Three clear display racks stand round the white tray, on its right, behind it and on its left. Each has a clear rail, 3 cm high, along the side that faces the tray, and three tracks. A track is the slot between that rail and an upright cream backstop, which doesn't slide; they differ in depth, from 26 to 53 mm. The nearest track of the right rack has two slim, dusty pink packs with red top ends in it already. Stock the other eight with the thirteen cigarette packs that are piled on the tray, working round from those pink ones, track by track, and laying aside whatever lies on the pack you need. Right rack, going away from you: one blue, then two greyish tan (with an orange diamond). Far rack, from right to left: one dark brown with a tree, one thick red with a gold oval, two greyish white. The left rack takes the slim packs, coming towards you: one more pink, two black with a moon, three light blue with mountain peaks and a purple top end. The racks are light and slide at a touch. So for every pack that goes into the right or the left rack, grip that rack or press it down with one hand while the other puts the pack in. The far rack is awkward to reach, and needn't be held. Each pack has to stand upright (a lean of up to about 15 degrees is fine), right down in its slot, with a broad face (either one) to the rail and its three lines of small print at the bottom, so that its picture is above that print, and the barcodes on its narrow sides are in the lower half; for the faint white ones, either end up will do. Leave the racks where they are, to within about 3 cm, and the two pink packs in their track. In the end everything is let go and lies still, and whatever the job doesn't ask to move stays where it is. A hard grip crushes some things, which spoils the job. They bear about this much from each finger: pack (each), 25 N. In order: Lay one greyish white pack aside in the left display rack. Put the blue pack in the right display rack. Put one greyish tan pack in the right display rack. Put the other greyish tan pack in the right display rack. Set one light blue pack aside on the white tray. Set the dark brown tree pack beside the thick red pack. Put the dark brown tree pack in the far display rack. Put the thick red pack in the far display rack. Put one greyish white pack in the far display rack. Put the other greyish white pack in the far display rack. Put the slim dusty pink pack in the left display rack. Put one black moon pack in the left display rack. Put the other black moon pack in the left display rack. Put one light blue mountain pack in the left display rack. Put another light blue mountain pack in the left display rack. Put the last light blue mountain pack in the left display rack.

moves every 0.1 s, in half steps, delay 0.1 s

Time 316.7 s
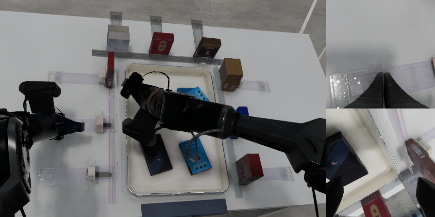C560 R519661345483582554409465524078 L479678331530582548595469492000

R539534474501480454500 L500516482492500503500
R537530476499482458500 L500516480494502503500
R532528480498484466500 L498516480494502503500
R526528487499488472500 L498516482494500503500
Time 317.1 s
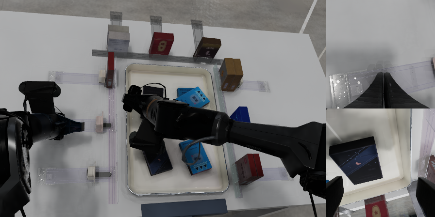C560 R524665341495584553402486513078 L479678331530582548595469492000

R521526490498492480500 L500516482494502503500
R519526492498494482500 L500514482494502503500
R517524494500494484500 L500516482494500503500
R517524496500494484500 L500516482492500501500
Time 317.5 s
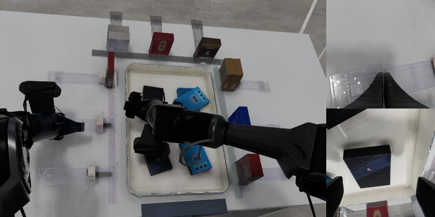C560 R526668340501585552401495509078 L479678331530582548595470492000

R517524496500492484500 L498516482492500503500
R515518496500494486500 L498516482492500503500
R512512497501496488500 L500516482492502503500
R510506497501498492500 L498516482494502503500
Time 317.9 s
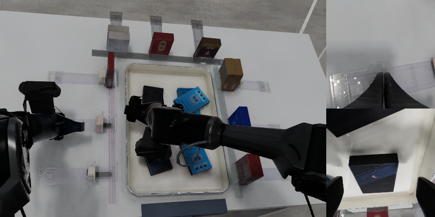C560 R528671339504585552400500507078 L479678331530582548595469493000

R508504497501498494500 L498516480494502503500
R506504497501498494500 L500516480494502503500
R506504497501498494500 L500516482494502503500
R506504499501498494500 L500516482492502503500
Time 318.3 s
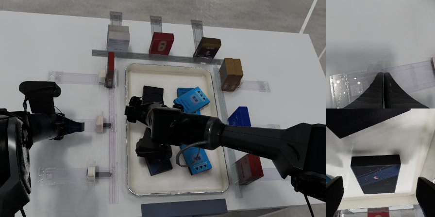C560 R528671339505585552400501506078 L479678331530582548595470492000

R504504498 L500516482492500503500
L500514484494500501500
L498516482494500503500
L498516482494502503500
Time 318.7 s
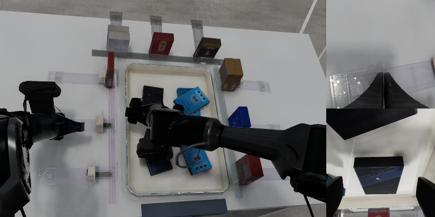C560 R529672339506585552400503506078 L479678331530582548595469492000

L500516482494502503500
L500514482494502503500
L500516482492502503500
R499510506 L500516482492500501500
R501518510 L500514484494500501500
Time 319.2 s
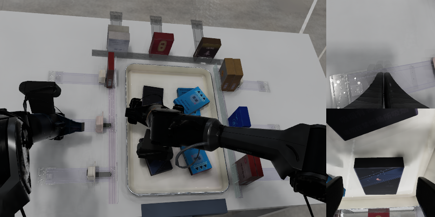C560 R529672339506585552400504506078 L479678331530582548595470492000

R501524512500498502500 L500516482494502503500
R496524514 L500516482494502503500
R496520514 L500516482494502503500
R496516514 L500516482494502503500
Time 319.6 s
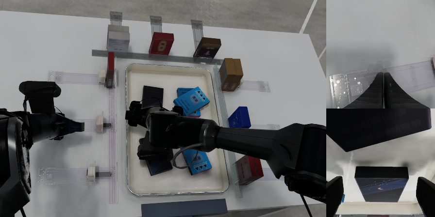C560 R529676340507585552400506504078 L479678331530582548595470492000

R497510510 L500516482492500503500
R497504508 L500514482492500501500
R497502508500502504495 L498514482492500501500
R497500506500502504495 L498516482494500503500
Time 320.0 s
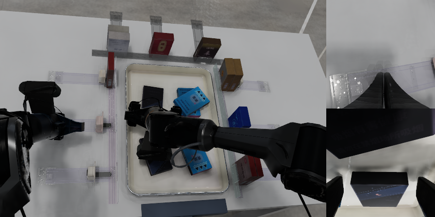C560 R529678340506585552400505503077 L479678331530582548595469492000

R497500506500502504493 L500516482494502503500
R495498506501502506493 L500514484494502503500
R495498506502502504493 L500514482494502503500
R498498504500502504493 L500516482494502503500
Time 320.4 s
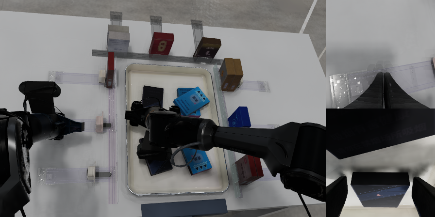C560 R529678341506585552400505504068 L479678331530582548595469492000

R498498502500500502493 L500516482494500503500
R498498502500500502493 L500516482494502503500
R498498500500500500493 L498516482494502503500
R500498500500500500493 L498514484492500503500
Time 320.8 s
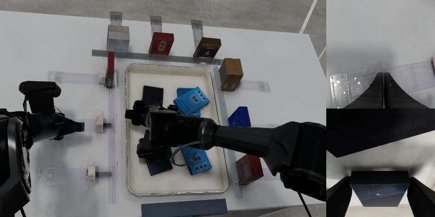C560 R529678341506585552400504504058 L479678331530582548595470492000

R500498500500500500493 L500514482492502503500
R498500500500500500494 L500516482492500501500
L498516480494502503500
L500516482494502503500
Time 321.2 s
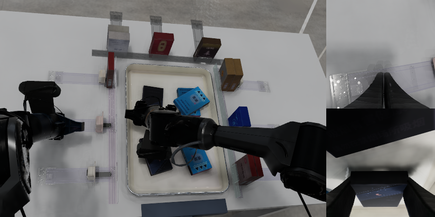C560 R529678341506585552400504504050 L479678331530582548595469493000

L500516482494502503500
L500516482494502503500
R500476498498502502495 L500516482494502503500
R500452498498504504495 L500516482494502503500
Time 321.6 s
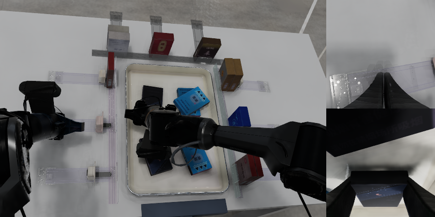C560 R529678341505585552400504504050 L479678331530582548595470492000

R503442494490512513495 L500516482494500503500
R505438491484520520506 L500514482494500501500
R505450489477526526500 L498516482492500501500
R504462484475530527500 L498516482492500501500
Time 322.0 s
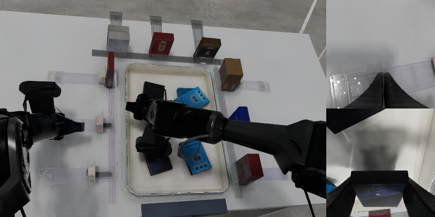C560 R528670340502588547401496511050 L479678331530582548595470492000

R502470482473530529500 L500514482492500501500
R498474480472530531500 L500516482492500503500
R494474479472530531500 L500516482492502503500
R492472481472532531500 L500516482494502503500
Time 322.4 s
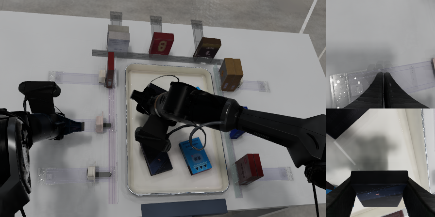C560 R528666338495594534406484529050 L479678331530582548595469493000

R488472481470532533500 L498516480494502503500
R486470480470532533500 L500516480494502503500
R484470480470532533500 L500516482494502503500
R480468482470532533500 L500516482494502503500
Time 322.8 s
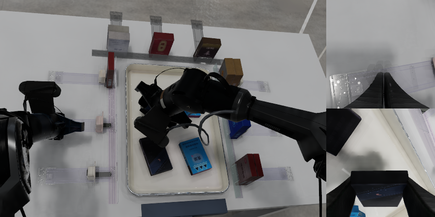C560 R527664336485597520415476548050 L479678331530582548595469492000

R480466484470532535500 L500516482494502503500
R478464483470532535500 L500514482494502503500
R477464485470530535500 L500516482492500501500
R479466486470530533500 L500516482492500501500
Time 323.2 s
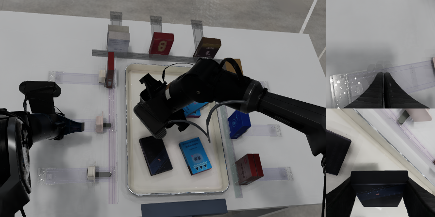C560 R524660334471595508430473566050 L479678331530582548595470492000

R481468486468532531500 L500514482494500503500
R481468488466532530500 L500516482494500503500
R483468488466532530500 L500516484494500503500
R483466490466532530500 L498516482492500503500
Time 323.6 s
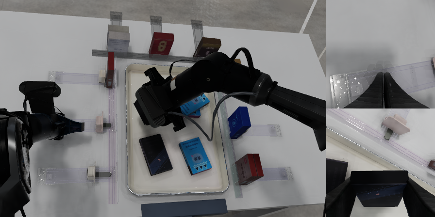C560 R522656332457590499447476581050 L479678331530582548595470492000

R485468492467532528500 L498514482492500503500
R486466496467532528500 L498516482492500503500
R488468499467532528500 L498516482492500503500
R488468501467534526500 L498516482494502503500
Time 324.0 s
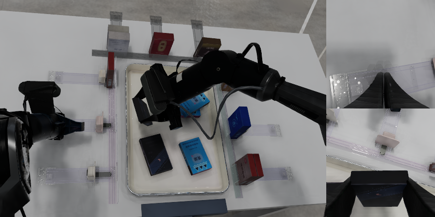C560 R520652332443582492465485592050 L479678331530582548595469493000

R490468503465534526500 L498516482494502503500
R491468505465534526500 L498516482494502503500
R496476504476524519500 L500516482494502503500
R498482502487514511500 L500516482494502503500
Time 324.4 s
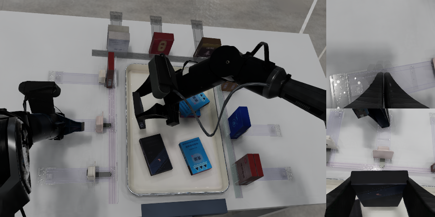C560 R518649333432572489483499599050 L479678331530582548595469493000

R498488498495506506500 L500516482494502503500
R500490498 L500516482494502503500
R500490498 L500516482494502503500
R500490498 L500516482492502503500
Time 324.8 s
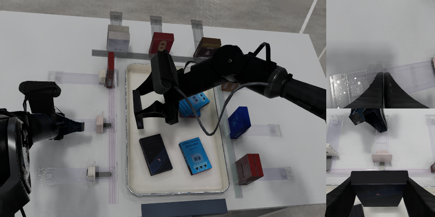C560 R518648333429570489487502599050 L479678331530582548595470492000

R502492498 L500516482492502503500
R502496498 L500514482492500501500
L500516480492500503500
L500516480494502503500
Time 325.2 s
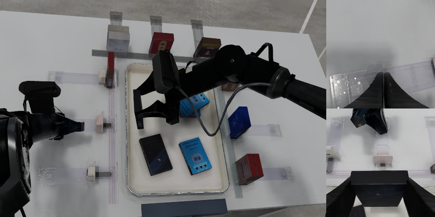C560 R518647333429569490487502599050 L479678331530582548595469492000

L500516482494502503500
L498516482494502503500
L500516482494502503500
R484500496499496510500 L500514482494502503500
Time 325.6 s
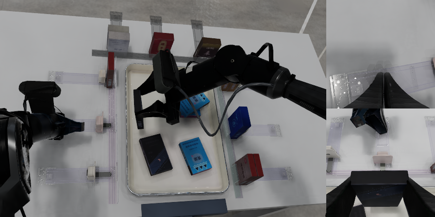C560 R518647333429569490488502599050 L479678331530582548595469492000

R471500491498494518500 L500514482494502503500
R457502491497494530500 L500516482494500501500
R447510492496496536500 L500516482494500501500
R452514501498500534500 L500516482492502503500
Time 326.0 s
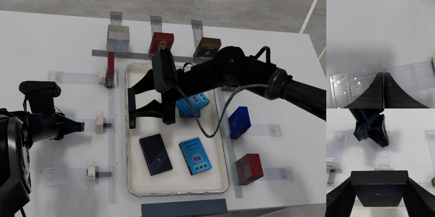C560 R514646332421560488486502599050 L479678331530582548595470492000

R459514507501504530500 L500514482492500503500
R461522506502504516500 L500514482492500501500
R460532498 L500516482492500503500
R470530495 L498516482494502503500
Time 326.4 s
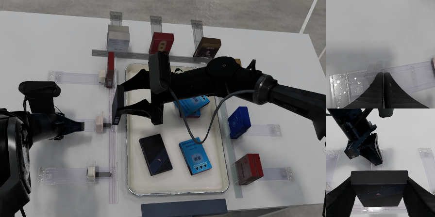C560 R508648334413548492490500600050 L479678331530582548595469493000

R475530491500496498500 L500516482494502503500
R481528494502496496500 L498516482494502503500
R483524494 L500516482494502503500
R487526494502496496500 L500516482494502503500
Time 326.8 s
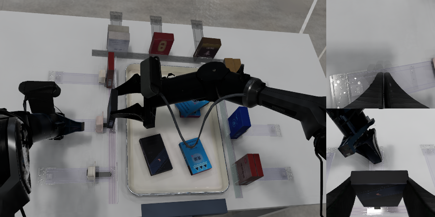C560 R505653334413549492491500600050 L479678331530582548595469492000

R487524492502494496500 L500516482494502503500
R489522493502494496500 L500514482494502503500
R489522493502494496500 L500516482494502503500
R491522493502494496500 L500516482494502503500
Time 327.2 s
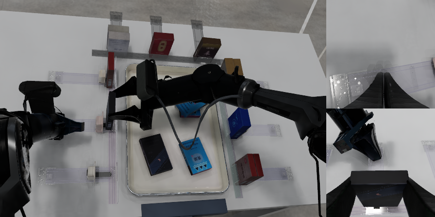C560 R504656334414551492491500600050 L479678331530582548595470492000

R491524493502496496500 L500516482494502503500
R491518491502494496500 L500516482492500501500
R491514491502494496500 L500516482492500501500
R491508491502494498500 L500514482492500501500
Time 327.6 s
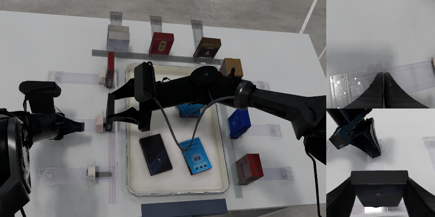C560 R504658334415552493492500600050 L479678331530582548595470492000

R493506491 L500516482492500501500
R493506491 L500516482492500503500
R493506491 L500516482494502503500
R495506493 L500516480494502503500
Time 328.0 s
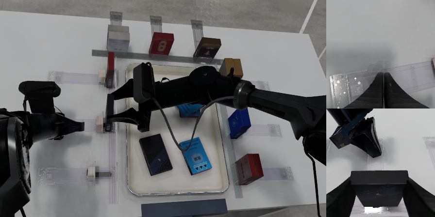C560 R503658334415552492491500600050 L479678331530582548595469493000

R496504496 L498516482494502503500
R498502496 L500516482494502503500
L500516482494502503500
L500516482494502503500
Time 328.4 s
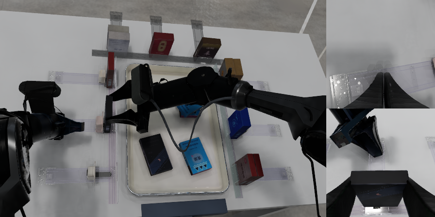C560 R503659334416553492490499599050 L479678331530582548595470492000

L500514482492502503500
L500514482492500501500
L500514482494500501500
L500516482494502503500
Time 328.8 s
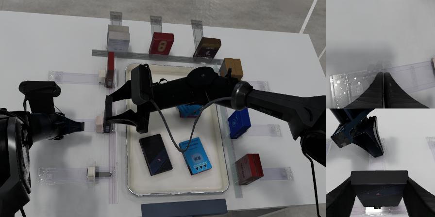C560 R503659333416553491489499599050 L479678331530582548595469492000

L500514482494502503500
L500516482494502503500
R500504500 L500516482494500503500
R500510500 L500516482494502503500
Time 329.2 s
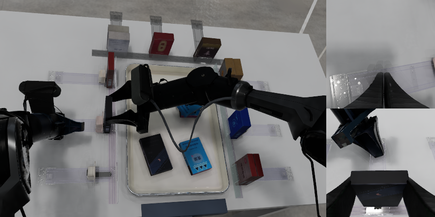C560 R503659333415553491489499599050 L479678331530582548595470492000

R500508502500500500533 L500516482494500501500
R500506500498502500533 L498514482492500501500
R500502500498502500521 L500514482492502503500
L500514482494500501500
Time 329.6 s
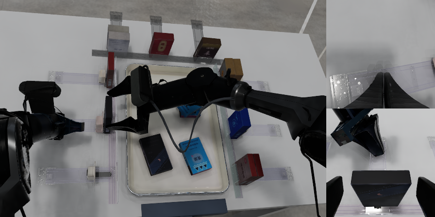C560 R503660333416553491488499599080 L479678331530582548595470492000

L500516482494502503500
L500514482494502503500
L500516482494502503500
R518486502 L500516482494500501500
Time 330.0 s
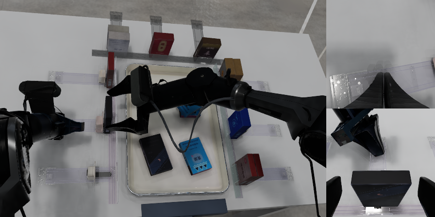C560 R503660333416553491488499599082 L479678331530582548595470492000

R536468504 L500516482494502503500
R549450495508492497500 L500514482494502503500
R553436490519484494500 L500514482492500501500
R542450481529476489500 L500516482492500501500
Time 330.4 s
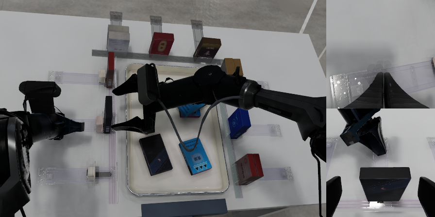C560 R507655332416553490486497599082 L479678331530582548595470492000

R529466475534472486500 L500516482494500501500
R519486472534470484496 L500516482494502503500
R514494469534470482500 L500516482494502503500
R508496467536468482500 L500514482492502503500
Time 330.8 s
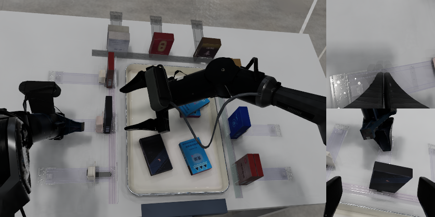C560 R511650329422561487471483594080 L479678331530582548595470492000

R508496469536468482500 L500516482492502503500
R509500471536468482500 L500516482492500501500
R511504473534470482500 L500516482494500503500
R513510473534470482500 L500516482494502503500
